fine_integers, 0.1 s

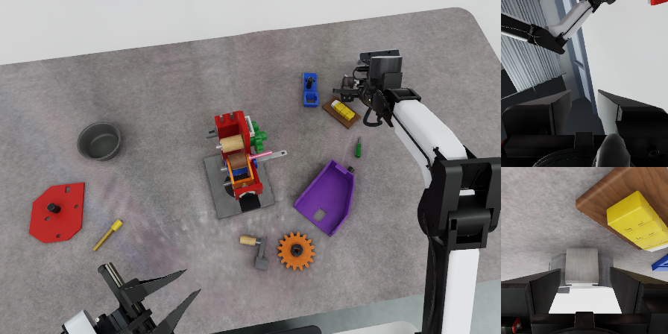R 637 -369 33, 69 -13 -71, 19 98 0, 55. L 200 83 277, 43 -89 15, 87 46 19, 28. Camera 162 1 748, 38 -6 -92, -16 -99 0
63746,-36914,3303,2316,23515,-913,5480,19980,8325,27660,8901,11642,-7616,2847

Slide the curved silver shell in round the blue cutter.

63747,-37048,3270,2352,23499,-916,5574,19982,8318,27665,8902,11622,-7617,2887
